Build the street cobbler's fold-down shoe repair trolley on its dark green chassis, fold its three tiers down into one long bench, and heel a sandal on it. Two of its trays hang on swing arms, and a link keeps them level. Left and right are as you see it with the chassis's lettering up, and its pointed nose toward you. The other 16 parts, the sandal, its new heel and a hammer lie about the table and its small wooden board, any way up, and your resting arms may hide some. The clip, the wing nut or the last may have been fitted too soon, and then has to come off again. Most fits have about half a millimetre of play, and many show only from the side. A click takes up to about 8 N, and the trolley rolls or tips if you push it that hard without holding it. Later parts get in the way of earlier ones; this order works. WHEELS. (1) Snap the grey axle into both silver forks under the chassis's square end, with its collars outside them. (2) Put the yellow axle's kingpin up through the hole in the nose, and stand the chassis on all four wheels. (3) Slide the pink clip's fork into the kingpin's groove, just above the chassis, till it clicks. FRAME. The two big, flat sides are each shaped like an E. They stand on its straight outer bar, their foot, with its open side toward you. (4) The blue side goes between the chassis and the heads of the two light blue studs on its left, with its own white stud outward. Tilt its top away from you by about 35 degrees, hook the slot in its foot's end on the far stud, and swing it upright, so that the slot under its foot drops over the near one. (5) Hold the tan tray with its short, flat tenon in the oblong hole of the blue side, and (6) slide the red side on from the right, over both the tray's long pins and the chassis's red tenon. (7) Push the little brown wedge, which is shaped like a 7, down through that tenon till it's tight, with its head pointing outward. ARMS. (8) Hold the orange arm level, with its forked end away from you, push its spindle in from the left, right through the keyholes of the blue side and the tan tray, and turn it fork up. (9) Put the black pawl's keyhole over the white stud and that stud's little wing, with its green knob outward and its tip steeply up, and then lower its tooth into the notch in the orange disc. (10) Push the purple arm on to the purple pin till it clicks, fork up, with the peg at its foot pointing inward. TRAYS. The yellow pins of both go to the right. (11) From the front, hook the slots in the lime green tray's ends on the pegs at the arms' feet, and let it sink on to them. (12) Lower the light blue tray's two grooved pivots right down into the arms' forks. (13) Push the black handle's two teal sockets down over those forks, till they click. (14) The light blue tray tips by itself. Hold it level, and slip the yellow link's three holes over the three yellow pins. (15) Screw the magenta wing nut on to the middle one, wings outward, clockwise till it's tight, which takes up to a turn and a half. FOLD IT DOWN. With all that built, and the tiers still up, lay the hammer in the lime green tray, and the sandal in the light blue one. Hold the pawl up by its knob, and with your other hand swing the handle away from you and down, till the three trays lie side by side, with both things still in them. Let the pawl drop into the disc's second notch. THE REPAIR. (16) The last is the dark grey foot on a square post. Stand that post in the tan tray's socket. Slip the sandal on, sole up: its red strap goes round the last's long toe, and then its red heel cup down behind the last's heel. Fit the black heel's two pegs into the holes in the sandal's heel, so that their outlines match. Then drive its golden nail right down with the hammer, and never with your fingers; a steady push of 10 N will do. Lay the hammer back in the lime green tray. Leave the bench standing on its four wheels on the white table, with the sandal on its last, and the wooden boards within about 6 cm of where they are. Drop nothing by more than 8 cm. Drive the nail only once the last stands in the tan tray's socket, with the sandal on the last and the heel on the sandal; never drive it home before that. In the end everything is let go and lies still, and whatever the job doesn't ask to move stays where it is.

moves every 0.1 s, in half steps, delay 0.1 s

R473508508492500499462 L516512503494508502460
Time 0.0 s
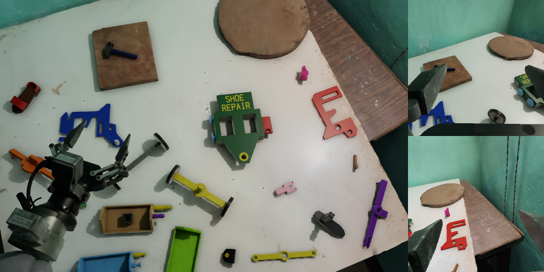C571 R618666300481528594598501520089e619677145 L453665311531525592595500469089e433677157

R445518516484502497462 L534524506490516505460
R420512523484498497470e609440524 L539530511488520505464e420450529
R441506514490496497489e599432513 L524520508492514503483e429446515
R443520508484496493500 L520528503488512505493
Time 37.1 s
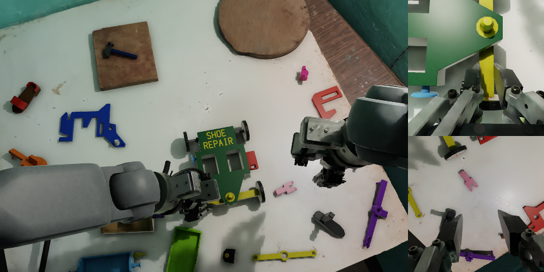C571 R554688294499600507509493599043e600547247 L504726284550586509520499402016e411592255

R483554485494464494500
R471562488494468494500
R465562490496474494500
R466558492496478496500e490554555
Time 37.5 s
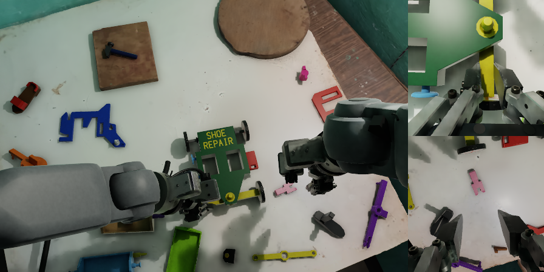C571 R550698292502600504485496599043e594551255 L504726284550586509520499402016e411592255

R476538492498486498500e513546541
R476530492496490500500
R478528498498488500500
R480528497498488498500e496532526
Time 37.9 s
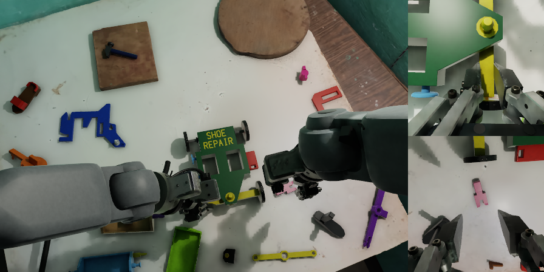C571 R546706291504600503474498597043e592559262 L504726284550586509520499402016e411592255

R486522497500492498500e504532524
R484518495498494500500
R488516499498494500500
R488514501500494500500
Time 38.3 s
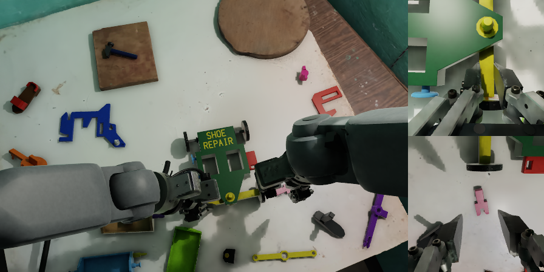C571 R544710290505600503468499595043e591563266 L504726284550586509520499402016e411592255

R490514499500494500500e505522514
R490514499e509524517
R490512497498498500500
R494504500
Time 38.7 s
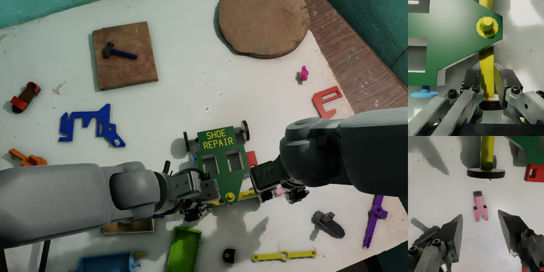C571 R542713290505600503465499594043e591566268 L504726284550586509520499402016e411592255

hold
hold
hold
R502528504498498504486
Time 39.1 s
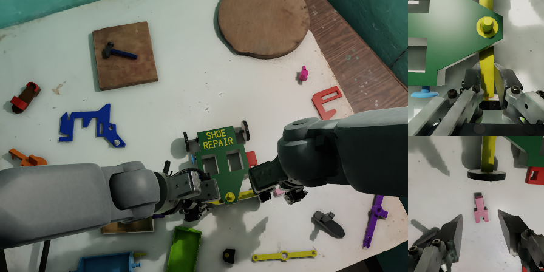C571 R542714290506600503464500593043e591568269 L504726284550586509520499402016e411592255

R506550504498496506486
R512550501498500504490
R508540499498500502500e529546522
R506534500e531546520
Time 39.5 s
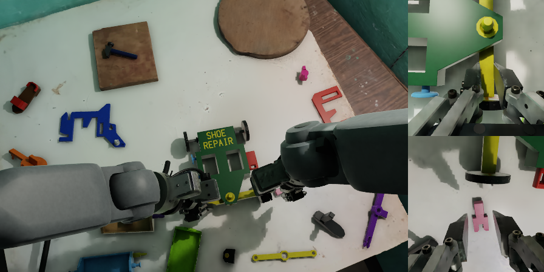C571 R542720291503600502462499593031e592572272 L504726284550586509520499402016e411592255

R500532496496502504500
R498522498
R502516502
R502516500
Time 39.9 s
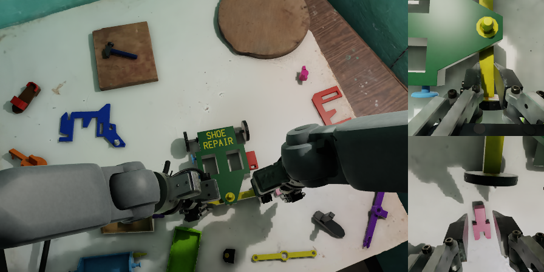C571 R542726291501600501462500593031e596579275 L504726284550586509520499402016e411592255

R502518500
R502516500e512520507
R504514500e514520507
R500514498
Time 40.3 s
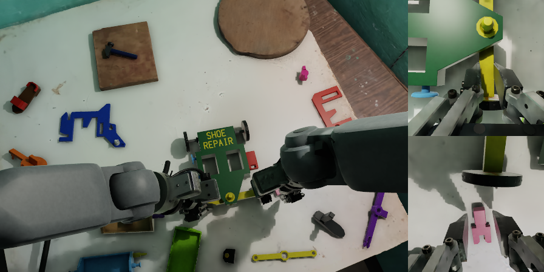C571 R543729291502600501462500592031e596582276 L504726284550586509520499402016e411592255

R500510500
R500504502500500500469
R500502502502500500469
R500502500500500500479
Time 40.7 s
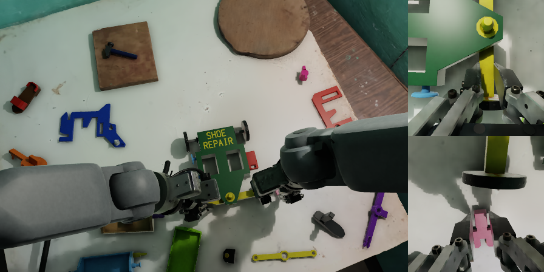C571 R543731291501600501462500593017e597584276 L504726284550586509520499402016e411592255

R500500496500500500488
R500500498500500500488
R500500498500500500488
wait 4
R500490500
R500480500
R496456502500492500490
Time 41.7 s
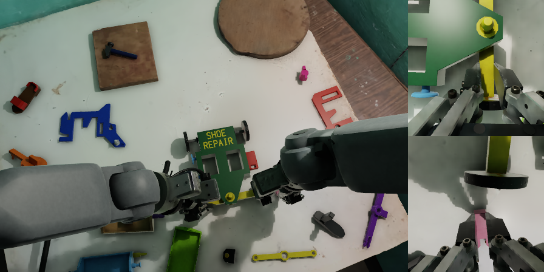C571 R543730290502600500462500593013e597582276 L504726284550586509520499402016e411592255

R494438500502482500490
R488440501506472500490
R484454495504464500490e509470483
R485462491504462500490e513484489
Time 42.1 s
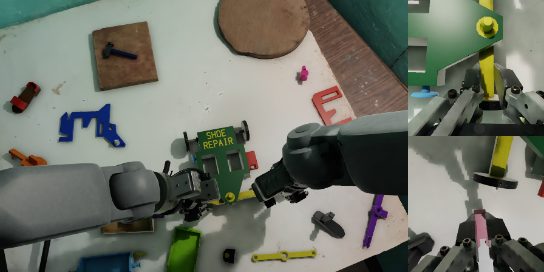C571 R542720289501600502448499586013e597575272 L504726284550586509520499402016e411592255

R481464491504462502490
R483470491504462500490
R484478493504462498490e512500497
R487484491502462498490e524514504
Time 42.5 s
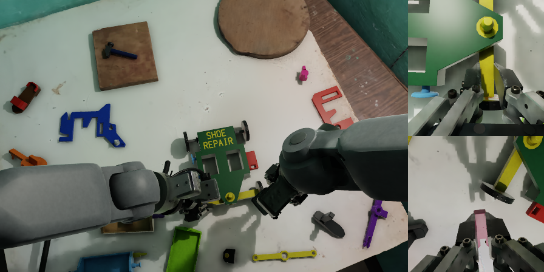C571 R539714287501600505426498568013e597571270 L504726284550586509520499402016e411592255

R479490487500464502490
R481492487502462502490
R485492489504462500490e514512503
R485492491504462500490e522522507
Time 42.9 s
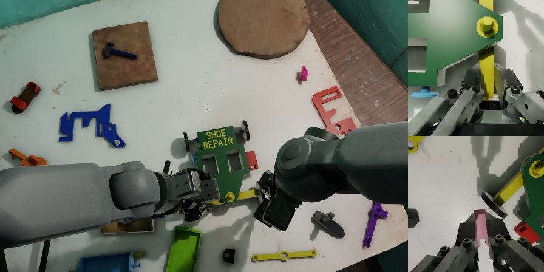C571 R536712285499600505412497548013e599572270 L504726284550586509520499402016e411592255

R479496485502464502490
R483500487502462500490
R485500487502462500490e509520509
R485500491504462500490e519530511
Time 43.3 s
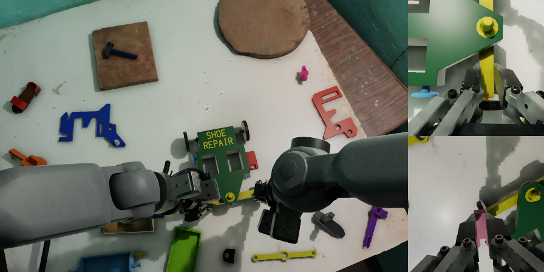C571 R533711283498600508402496518013e601574271 L504726284550586509520499402016e411592255

R481502485502464500490
R481504485502462500490
R483504489502462500490e509526511
R487506489502462500490e517536513
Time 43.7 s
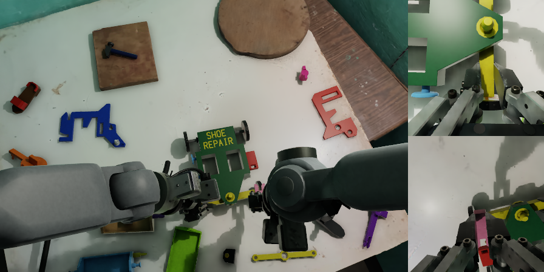C571 R530712280495600508400496493013e601577272 L504726284550586509520499402016e411592255

R481510485502464502490
R481514485502462500490
R483516487502462498490e503536514
R489520489502466498490e513548515
